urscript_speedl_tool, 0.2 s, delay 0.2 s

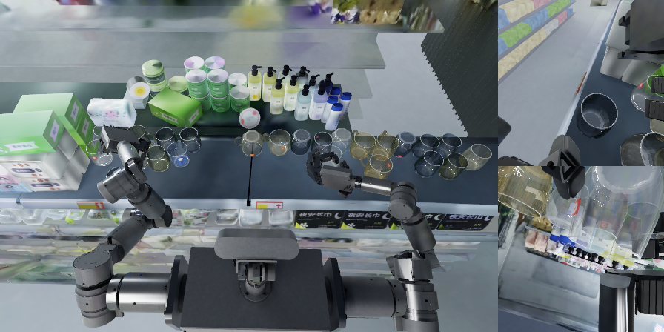R 309 912 663, 29 20 94, 92 21 -33, 74, tips -58 -52 145, -86 -145 146, -54 -150 141, -6 -90 63. L -458 829 607, -24 90 -36, -80 2 59, 97, tips -59 61 142, -80 167 130, -61 198 128, -11 105 33. Camera 1013, -1 82 57, 100 1 0

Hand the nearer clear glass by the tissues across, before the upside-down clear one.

speedl(in_tool([0.010, 0.051, 0.057, 0.00, 0.00, 0.00]), a=5) # right
rq_move(211) # right
set_thumb([0.000, 0.000, 0.000]) # right
set_index([0.000, 0.000, 0.000]) # right
set_middle([0.000, 0.000, 0.000]) # right
set_ring([0.000, 0.000, 0.000]) # right
speedl(in_tool([-0.008, 0.022, 0.060, 0.00, -0.01, -0.01]), a=5) # left
rq_move(58) # left
set_thumb([0.000, 0.000, 0.000]) # left
set_index([0.000, 0.000, 0.000]) # left
set_middle([0.000, 0.000, 0.000]) # left
set_ring([0.000, 0.000, 0.000]) # left
